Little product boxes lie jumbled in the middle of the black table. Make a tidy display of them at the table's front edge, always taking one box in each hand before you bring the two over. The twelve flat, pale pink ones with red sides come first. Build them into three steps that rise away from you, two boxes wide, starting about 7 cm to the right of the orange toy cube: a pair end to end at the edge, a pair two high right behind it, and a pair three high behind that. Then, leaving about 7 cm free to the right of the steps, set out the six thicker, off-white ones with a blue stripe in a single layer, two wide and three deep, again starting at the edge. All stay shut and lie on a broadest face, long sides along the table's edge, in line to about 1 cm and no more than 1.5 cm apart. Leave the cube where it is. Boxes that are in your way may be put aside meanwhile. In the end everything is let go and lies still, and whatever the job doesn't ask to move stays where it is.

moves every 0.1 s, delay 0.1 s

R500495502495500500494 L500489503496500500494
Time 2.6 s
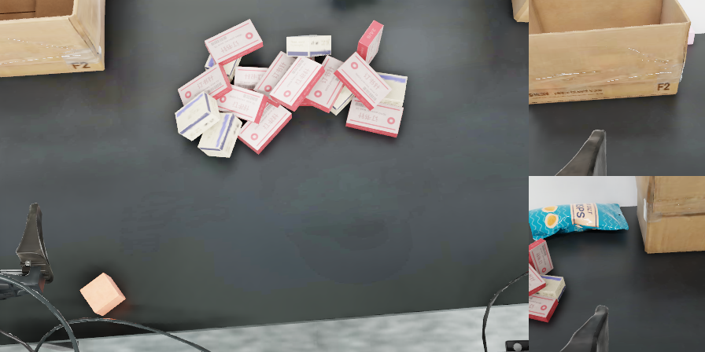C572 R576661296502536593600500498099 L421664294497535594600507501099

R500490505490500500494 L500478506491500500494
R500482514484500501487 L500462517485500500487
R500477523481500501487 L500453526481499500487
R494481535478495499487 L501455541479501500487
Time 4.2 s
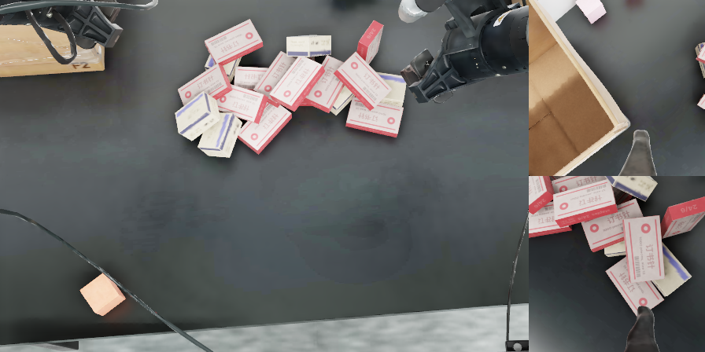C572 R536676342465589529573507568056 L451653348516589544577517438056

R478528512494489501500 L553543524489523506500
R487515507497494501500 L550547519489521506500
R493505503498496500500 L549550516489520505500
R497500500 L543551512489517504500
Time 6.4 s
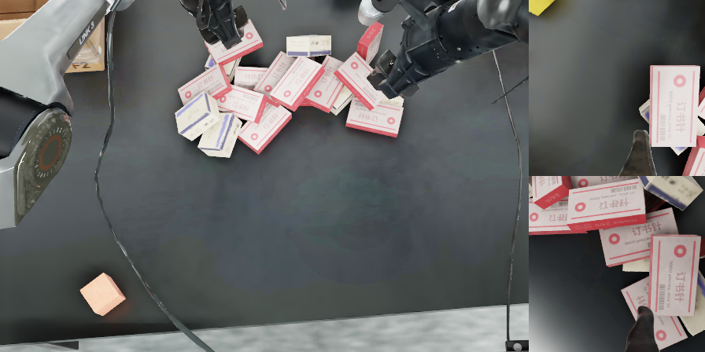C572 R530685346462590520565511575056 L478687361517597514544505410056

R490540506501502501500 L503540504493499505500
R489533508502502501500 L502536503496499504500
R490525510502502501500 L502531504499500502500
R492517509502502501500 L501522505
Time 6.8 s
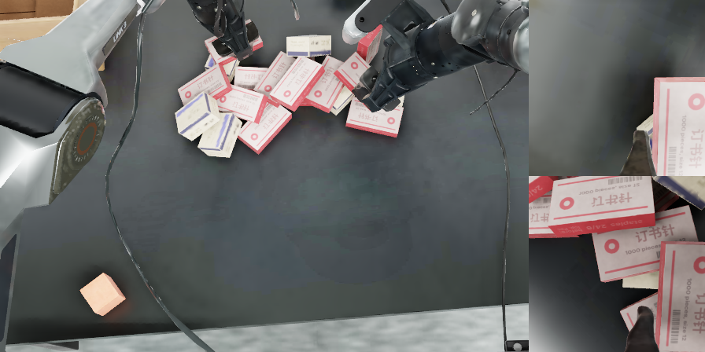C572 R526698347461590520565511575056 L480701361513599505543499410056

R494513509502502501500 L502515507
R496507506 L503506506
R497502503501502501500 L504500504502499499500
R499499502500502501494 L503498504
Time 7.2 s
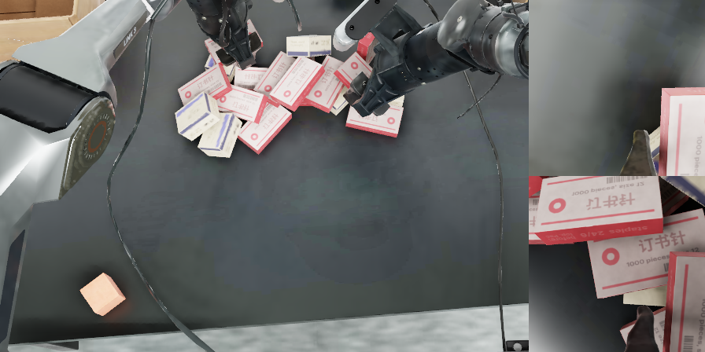C572 R524702348460589521564511576056 L480705361513599505543499410056

R500499502500502501494 L501498504
R500499502500502501487 L501498504501499499494
R500499502500502501487 L500499503501499500494
R500499503501502501487 L500499503501499500490
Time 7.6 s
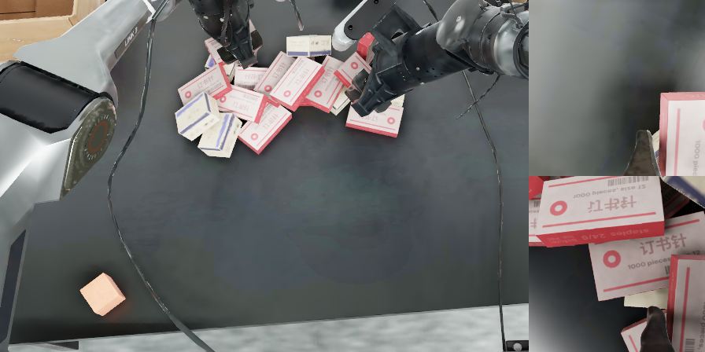C572 R524702348460589521564511576040 L481704362514599506543499410051

R500499503501502501487 L500499502501499500493
R500499502501502501487 L500500502501499500487
R500500501500501500494 L499500502501500500487
R500489499500500500494 L500500501501500500487
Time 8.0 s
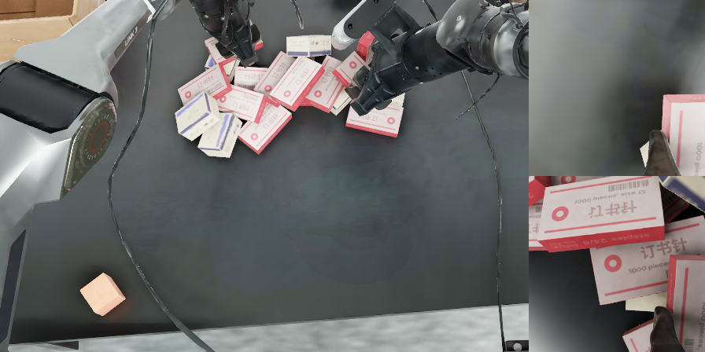C572 R523701348459589521565512575038 L481704362514599506544499410039

R500477498500499500494 L500500501501500500487
R501467498500499500504 L499500501500500500494
R500462499 L499500500500500500494
R500465499 L497487500501500501494
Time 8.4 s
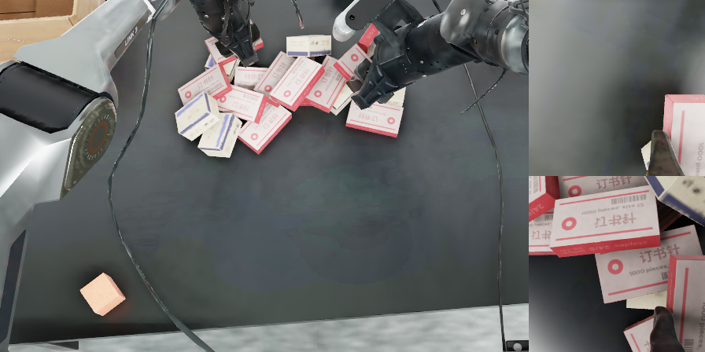C572 R523694349459589522565511575038 L481704362514599506544500410038

R501470499499501500500 L495474500501500502504
R501481499 L497466500503500499500
R501489499 L500461499504500497500
R501494499 L501465499506500496500
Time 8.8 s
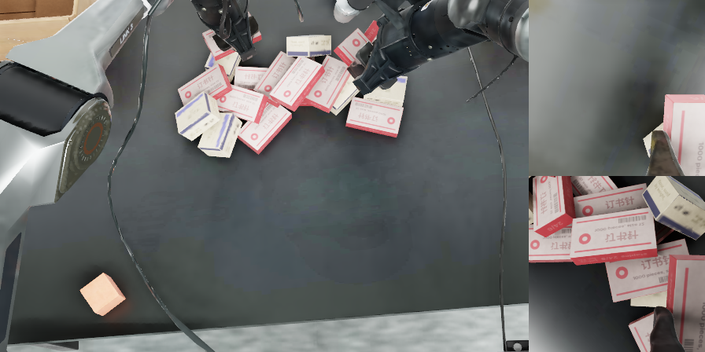C572 R523688349459589522566512574038 L481697363514598510544503410038

R501495499 L501471498506500495500
R500495499 L500482498504500496500
R500495499 L500489498502500497500
R500496500 L500494498
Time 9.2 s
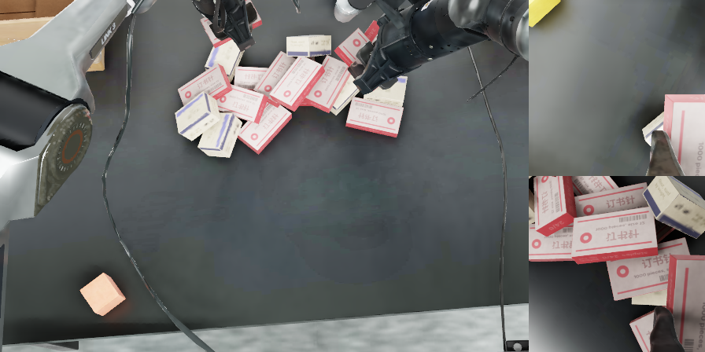C572 R523687349459589521566512574038 L481691363518597515545506411038

R500497500 L500496498
L501495498
L500495498
L500496499
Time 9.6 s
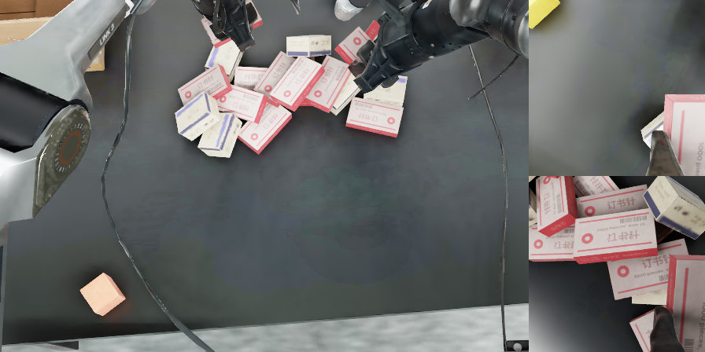C572 R523686349459589521566512575038 L481691362518597515545506411038

L500497499
hold
hold
hold
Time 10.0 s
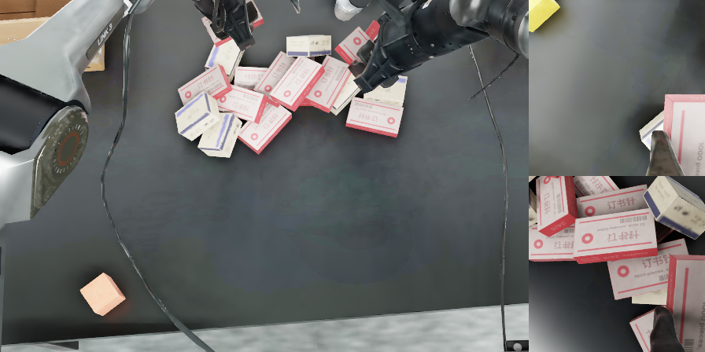C572 R523686349459589521566512575038 L481690362519597515544506411038

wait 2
L499502490500502501500
L498503480
L497505465500504501500
L498506456500506501500
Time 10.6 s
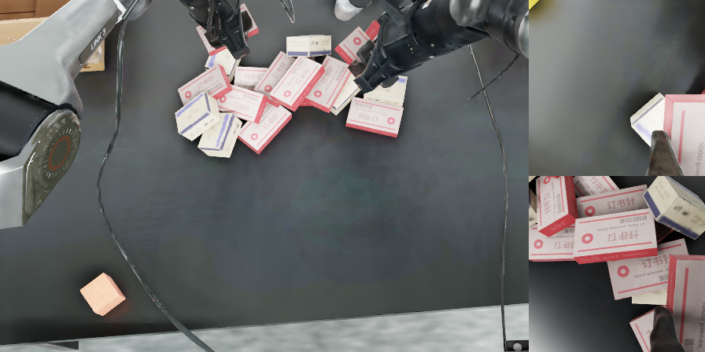C572 R523686349459589521566512575038 L479691356517598513543505410038

L499507443500508501500
L499508436500510501500
L498508431500511501500
L498508430500511501500
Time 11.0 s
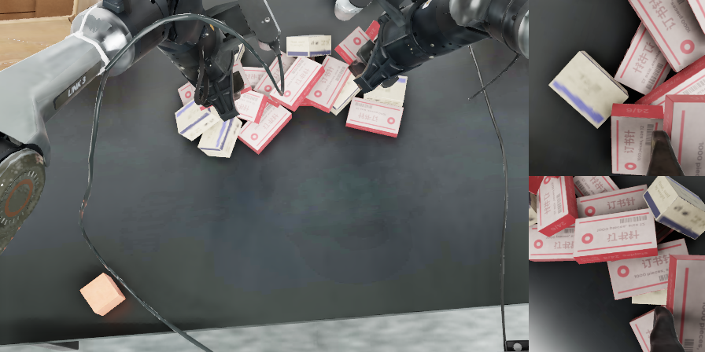C572 R523686349459589521566512575038 L477693335517598509534503406038

L498507430500511501500
L497507430500511501500
R495503492501497498500 L497507429499511501500
R489506484502493496500 L496508429499511501500
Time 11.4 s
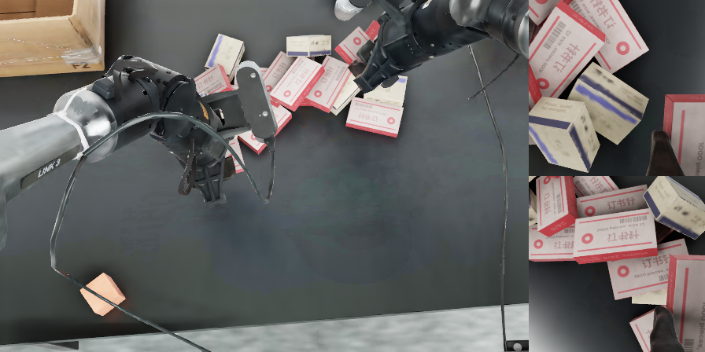C572 R523686348460589521565512575038 L475694310516599505522502402038

R479513468502486492500 L496510429499511501500
R473518457502481489500 L496512430499510500500
R470520452502478488500 L497514437499507500500
R470520451502477488500 L497515445499505500500
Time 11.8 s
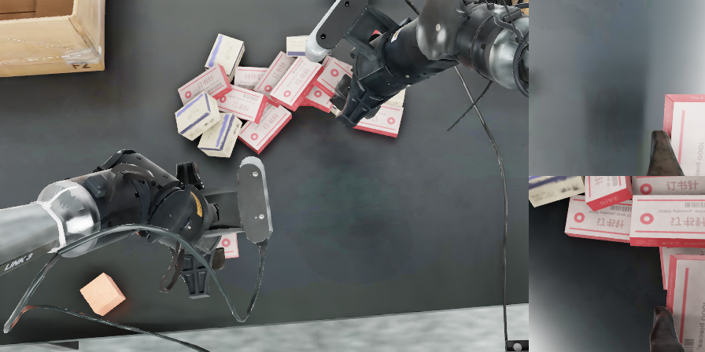C572 R514690336465592515549505587038 L474697286515599501508500400038

R476517461501482491500 L499518463
R481514469501487493500 L500520478500501499500
R491510483501493496500 L501515491
R498509492500498497500 L501510496
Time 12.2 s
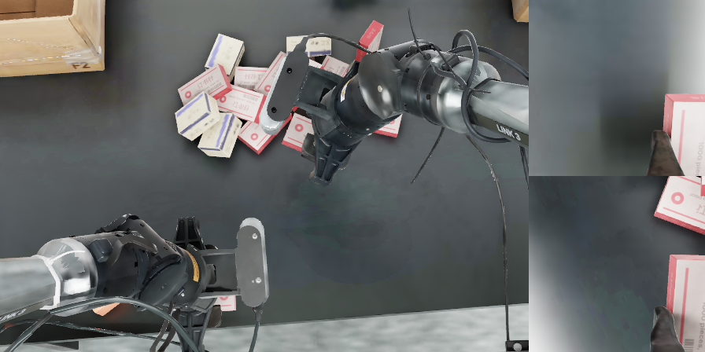C572 R505692324470595510532500595038 L474702277516599501507500400038

R502507497 L500507498
R503507499 L499506498
R503507499 L498506498
R503507499 L498505498
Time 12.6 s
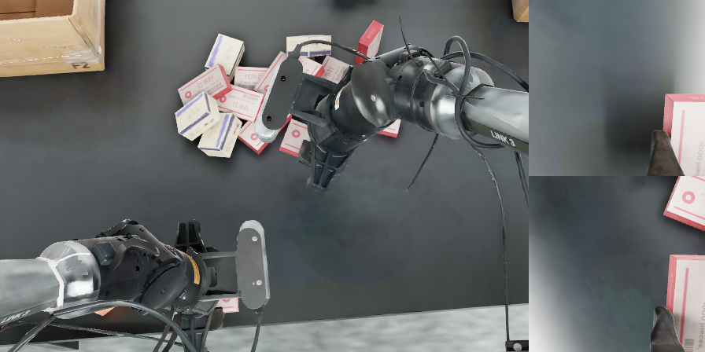C572 R505693324471595510532500595038 L474702277517599501507500400038

R502506499 L499504498
R502504499 L499503499
R501502499 L500501499
hold
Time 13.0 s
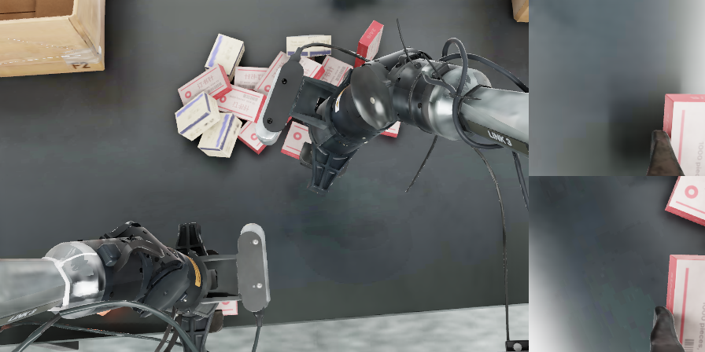C572 R506694324471595510533500595038 L474703276516599500506499400038

hold
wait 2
L498507502
L496514502
L497518502
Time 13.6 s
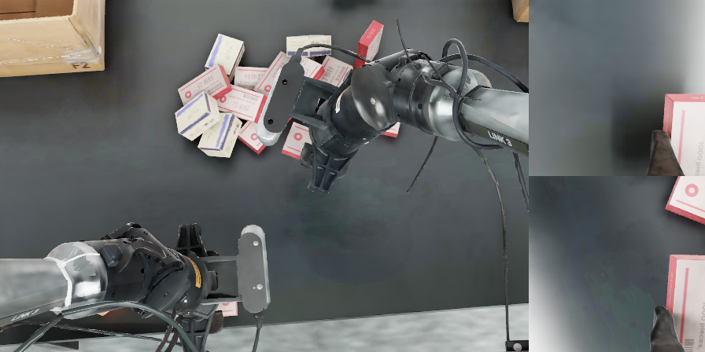C572 R506694324471595510533500594038 L473704276515599500506499400038

L499517502
L500514503
L500512503
L500507501
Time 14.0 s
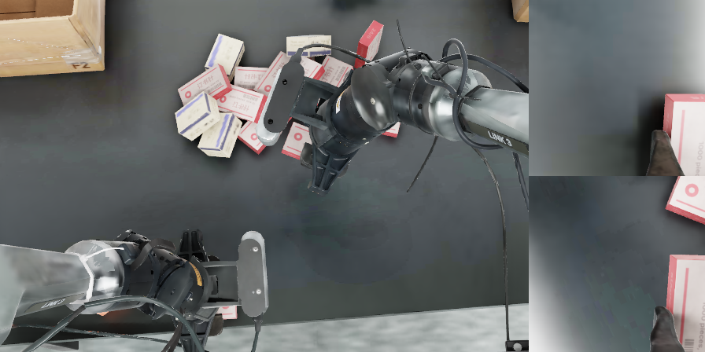C572 R506694324471595510533500594038 L473710276515599500505499400038

L500503500
L500501500500500501514
hold
L499501501500499501496
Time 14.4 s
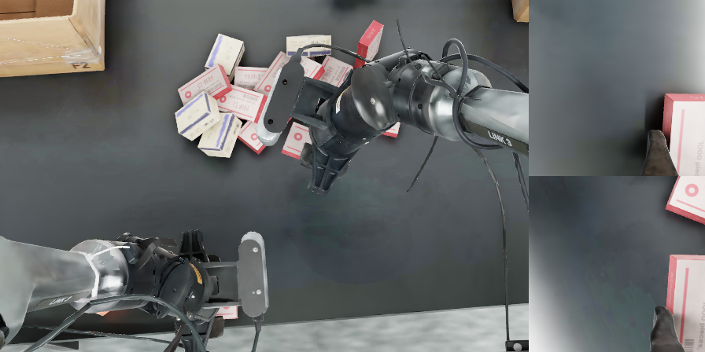C572 R506694324471595510533500594038 L473711276515599500505499400046

L501500501500500500491
L503489501501501499500
L505477502
L494472509500496498500
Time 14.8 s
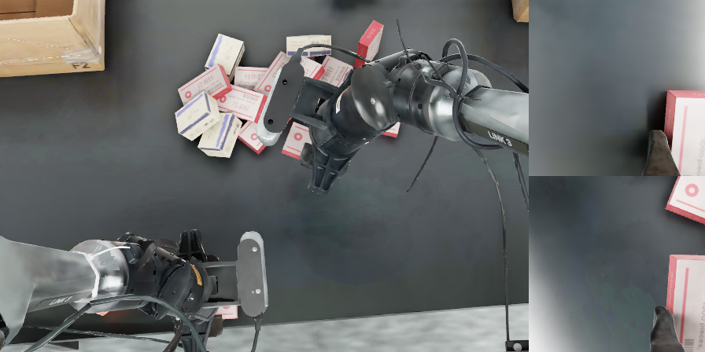C572 R506694324471595510533500594038 L473709276515599501505500400040

L482473516499490498500
R496501491500498500500 L469477529497477496529
R493501482500496499500 L459480538495467494529
R486502467500491497500 L458481542493460492516
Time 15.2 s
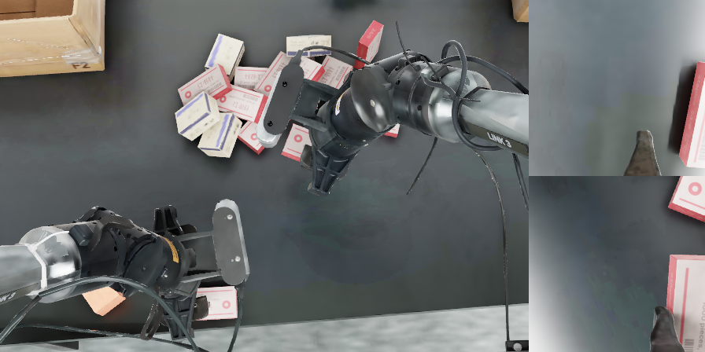C572 R506695321472596509531500595038 L465701285518598503527498404067

R481501457501488496500 L461480542492457490500
R476501444501484495500 L469480542491456488500
R475501437500481494500 L477478544491456487500
R475501437499481494500 L485477545491456486500
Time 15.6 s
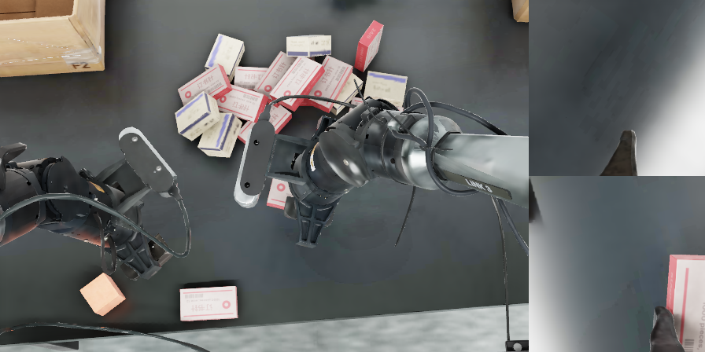C572 R499697307476597505517499599038 L454697297525597505565487425069

R477501440499482494500 L490478544489456486500
R484503450498487495500 L498480542487456486500
R488505458498490496500 L503480542485455485500
R493509471499493497500 L511479544484455484500
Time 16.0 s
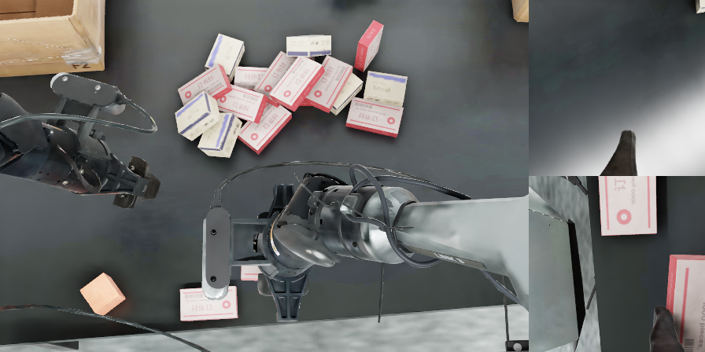C572 R491698286481598500496500600038 L451690313536593511590468472069

R497511480499495498500 L516478545483456484500
R501513489500497499500 L521480543484461485500
R503513494 L524483540485466486500
R502509497 L522494531489475490500
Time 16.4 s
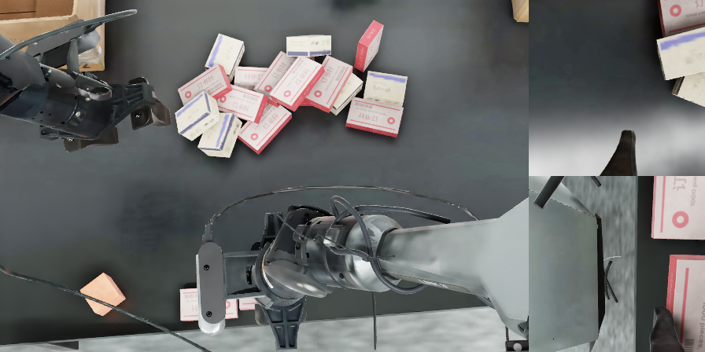C572 R491701281483599499492500600038 L456685328545588514586453520069

R500504498 L520503523493483493500
L514504512497491495500
L508501508499496497500
L503497507
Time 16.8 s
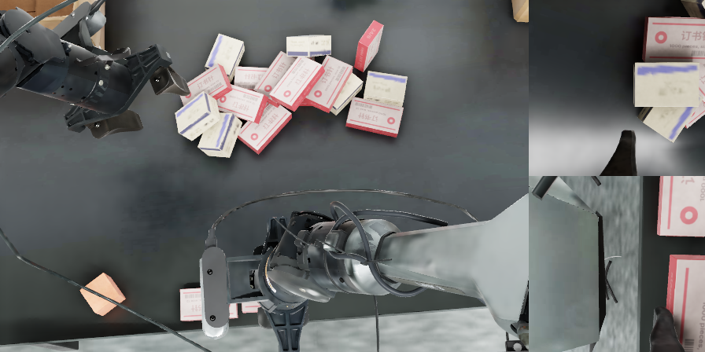C572 R491702281483598499492500600038 L461687332548587514580451535069

L502496506
L502495504
L502495504
L501496503
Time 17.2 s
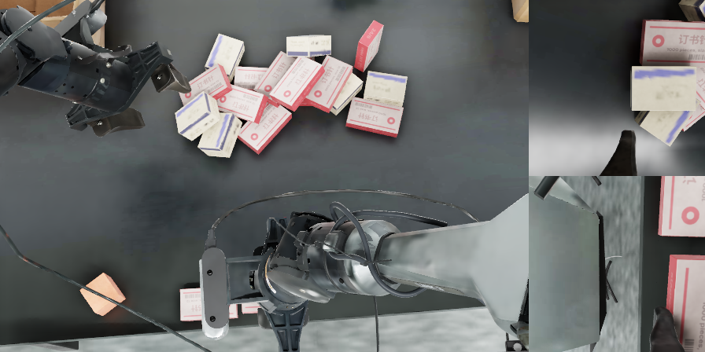C572 R491702281483599499492500600038 L461686333548587514580450535069

L501497502
L501498501
hold
hold
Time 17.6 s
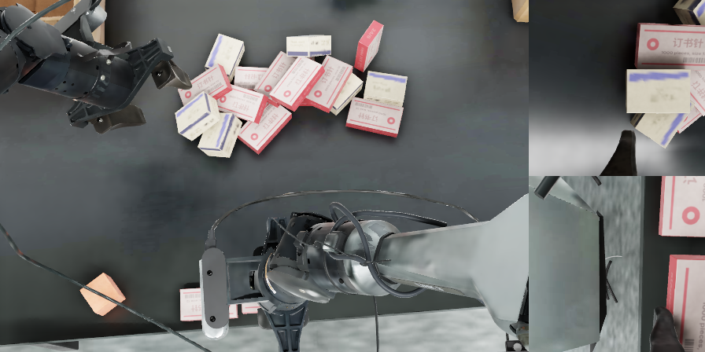C572 R491702281483599499492500600038 L461686334548586515579450535069

hold
L502514499
L505530498499500500500
L509542498
L512547498
L513539500
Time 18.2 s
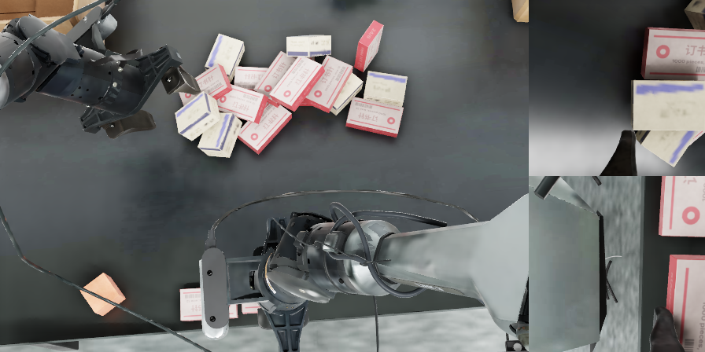C572 R491702281483599499492500600038 L464695335549586515578449536069

L512530503
L509522503
L507517503
L505508503502501501500
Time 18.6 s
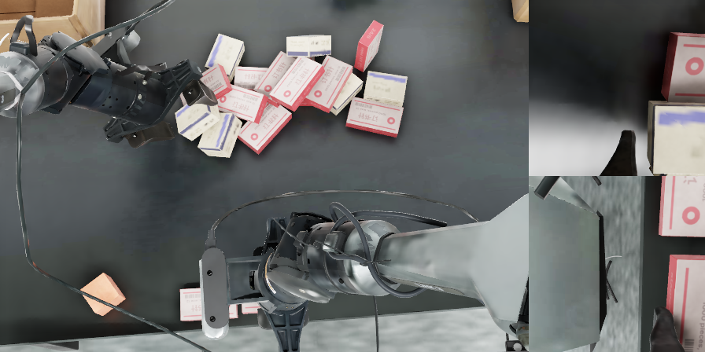C572 R491702281483599499492500600038 L468703335549586515578450537069

L502502502
R501507502
R502514503
R502517503500501499500 L500501501501501500494
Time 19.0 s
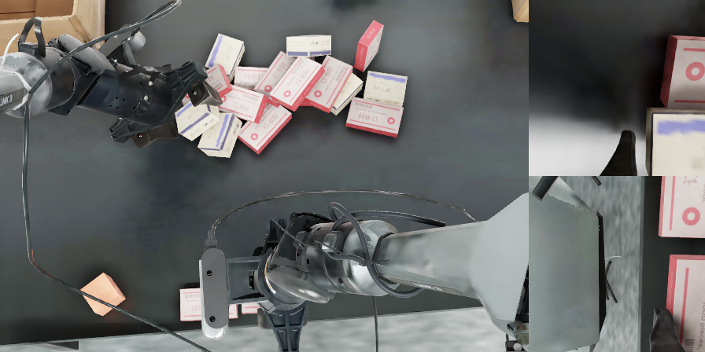C572 R491703281483598499492500600038 L469704336549586515578450536069

R503517501 L500501501501501500494
R504515501 L500500500501501500491
R504513501 L499500500501500500494
R503508499 L499501500500500500487
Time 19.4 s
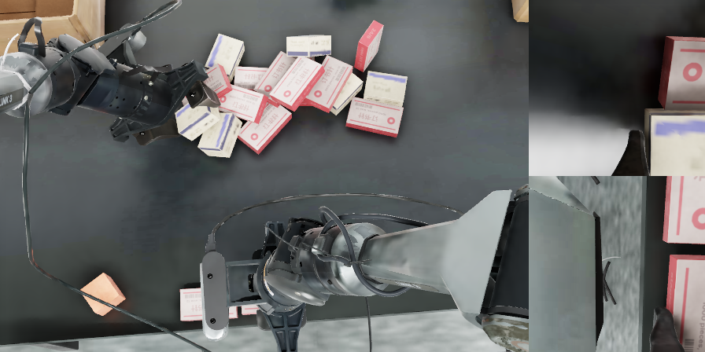C572 R490708281483599499492499600038 L469704336549586515579449535060

R502504498499499500500 L500501499500500500487
R503502498499499500514 L500501498500500500487
R503502498 L499501499500500500487
R504502499500500499496 L499501498499500500494
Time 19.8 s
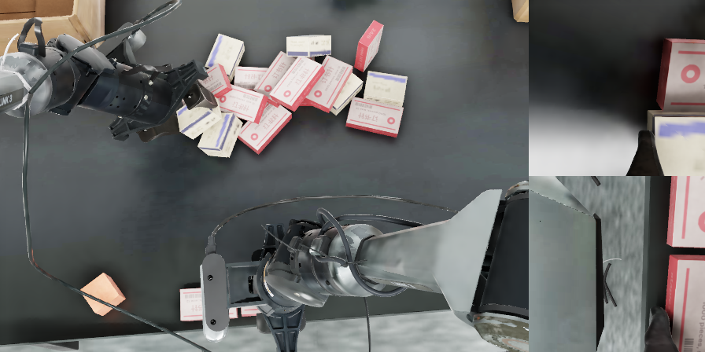C572 R490709281482598499491500600051 L469704337549586516579449535051

R504502499500500499491 L499501498499500500494
R504490500 L500489497500501500494
R502477501 L501476497500502500504
R499471512502505498540 L497466497500501500500
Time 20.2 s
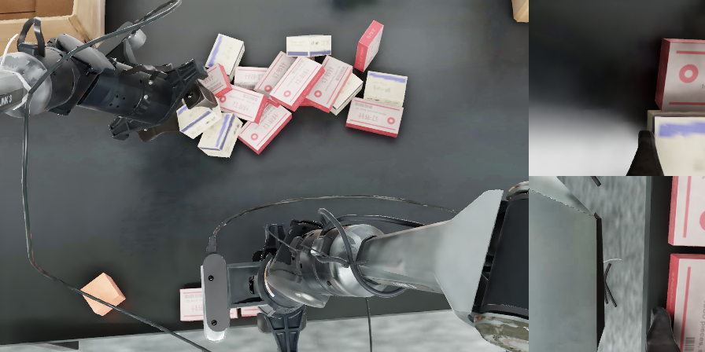C572 R490708281482598499491499600041 L469702337548586517579449534051

R497471522503509497540 L493461496499499500500
R489474541506521497526 L472470489499493503500
R484476555509530496507 L452481482499486506500
R480476566513539497500 L434491474499481508500
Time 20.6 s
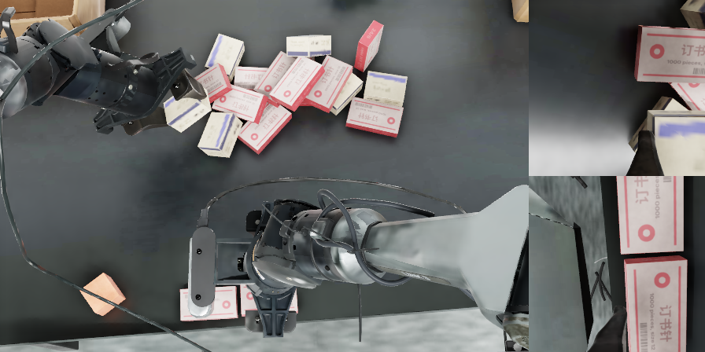C572 R488700288484599505504496600081 L464693334547587518578450537051

R480477570515543498500 L427497471499478509500
R481476572517545500500 L430497474500479509500
R482475572518546502500 L435496477501480509500
R482473573519545505500 L449496482502486507500
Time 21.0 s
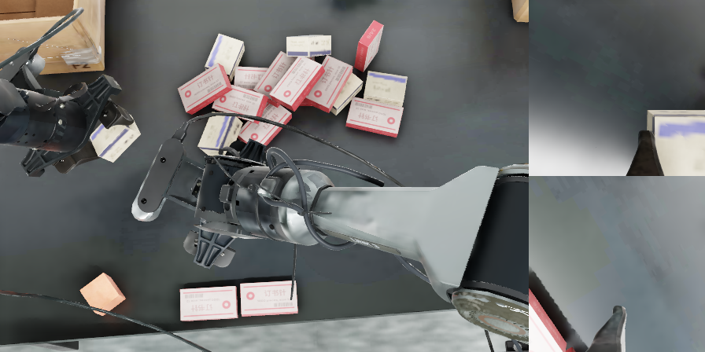C572 R478692312492595529553479582082 L440691323532591526570459558051

R482472573520544507500 L460497486502490505500
R485475568519538508500 L477498492502495503500
R488478563518532508500 L489498497502498502500
R494491548513522506500 L495498500
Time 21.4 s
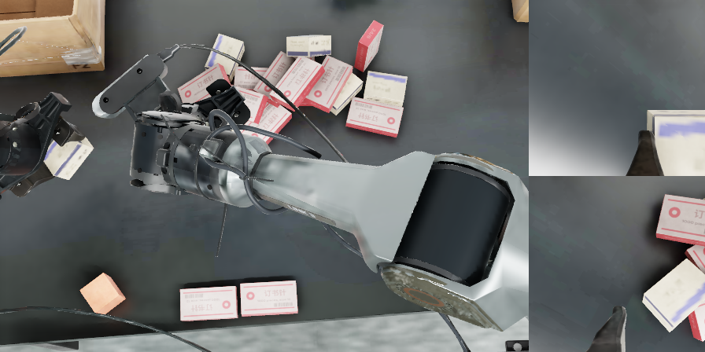C572 R472687330499588547581473552082 L431691320526592529566461564051

R498501536509514504500 L497498500
R502503521505508501500 L498498500
R503499512503505500500 L499497500
R503494508502503500500 L499498501
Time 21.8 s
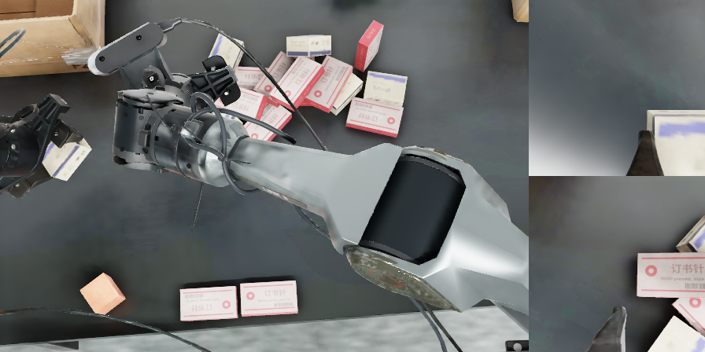C572 R470688339503584553589473537082 L431691319526592530566461564051

R503492507502502500500
R504493506502502500500
R504493505502502499500
R504494505
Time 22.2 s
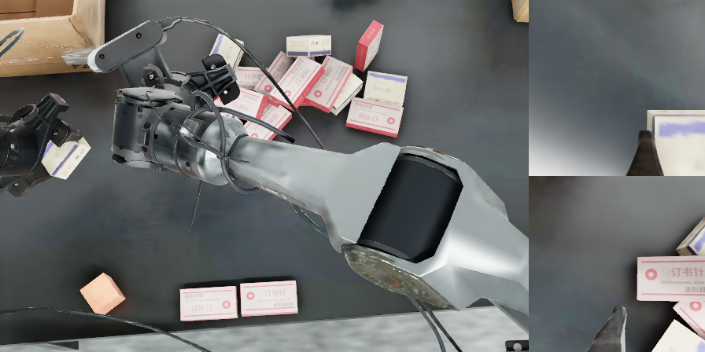C572 R470688339503584554589473536082 L430690320526592530566460564051

R503495504
R501497502
hold
hold
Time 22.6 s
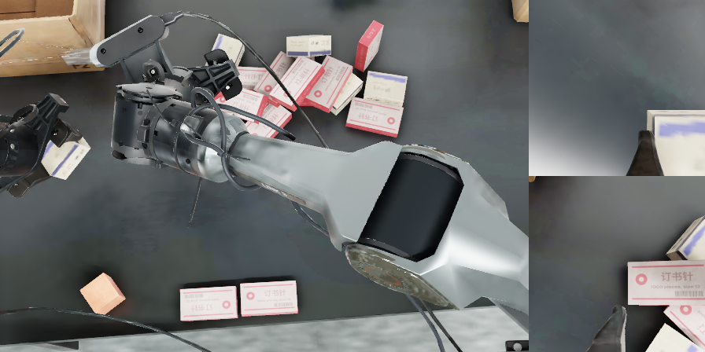C572 R471687340504583555590472535082 L430690320525592530566461564051

hold
hold
R501510501498500498500
R502520503496500497500
R504528505494500495500
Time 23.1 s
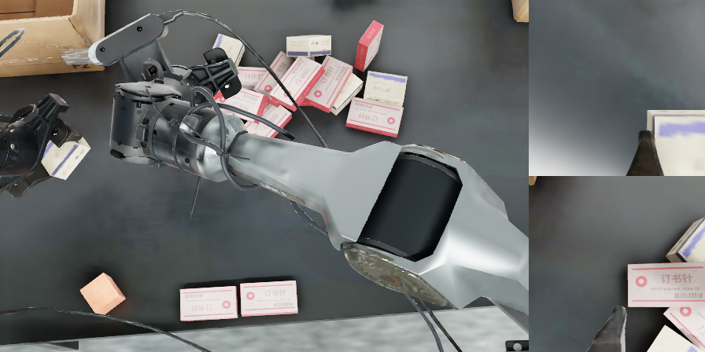C572 R470687341505583555590472534082 L430690320525592530566461564051

R506533506493500494500
R505529505494500495500
R504524505495500496500
R500519505497499498500
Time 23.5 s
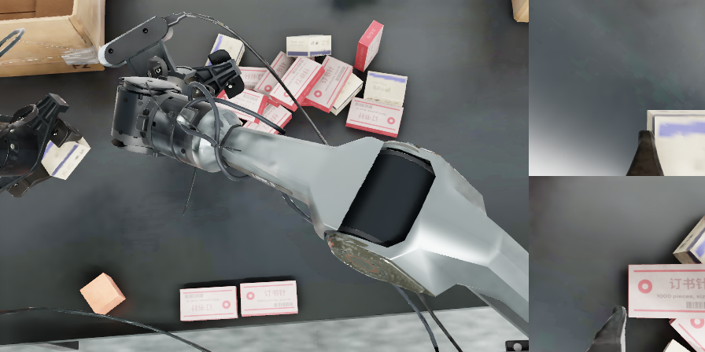C572 R472695344510585551589469535082 L430690320525592530566461564051

R498516505498499500500
R498514503
R498513503
R499512505
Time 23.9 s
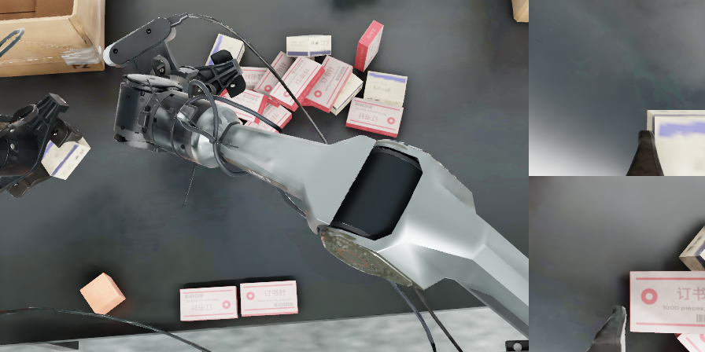C572 R472699346511586550588468535082 L430690320525592530566461564051

R500512507500498500500
R499513507
R499513507
R499510504
